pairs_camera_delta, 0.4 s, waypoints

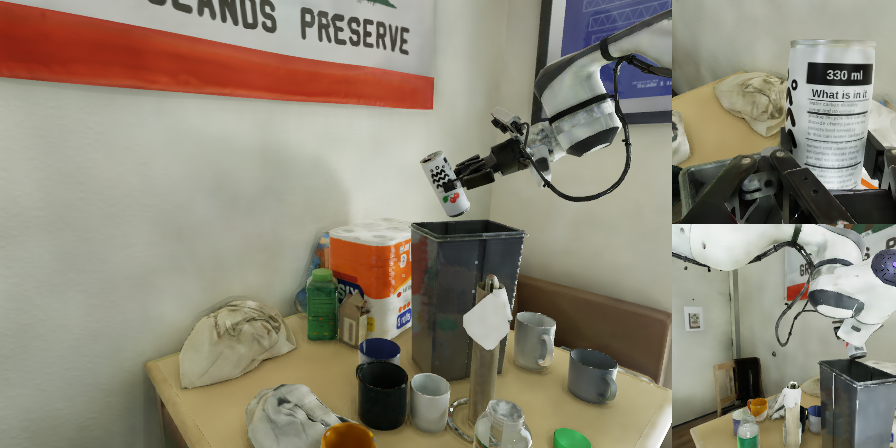R 250 -93 866, -88 36 30, 14 -40 91, 52. Camera 538, 0 -98 -20

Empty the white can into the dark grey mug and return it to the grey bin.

position x=+59 y=+0 z=-32 rotation rx=+10.6 ry=-4.4 rz=-0.6 grip=+1
